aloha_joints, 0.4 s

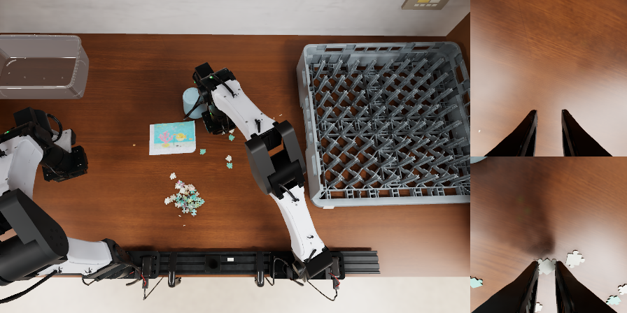R joints 31 139 116 -70 0 9, 394 -18 24, -4 -2 -100, 37 -93 1, 17. L joints 27 94 61 -57 -1 7, 245 378 71, 0 1 -100, 35 -94 -1, 24. Camera 32 -45 885, 30 -1 -95, 0 -100 1
[0.477, 1.639, 1.064, -0.994, -0.025, 0.116, 0.25, 0.541, 2.420, 2.031, -1.230, -0.001, 0.149, 0.18]

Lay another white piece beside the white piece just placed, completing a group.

[0.477, 1.639, 1.064, -0.994, -0.025, 0.116, 0.25, 0.496, 2.335, 1.997, -1.235, 0.000, -0.269, 0.14]
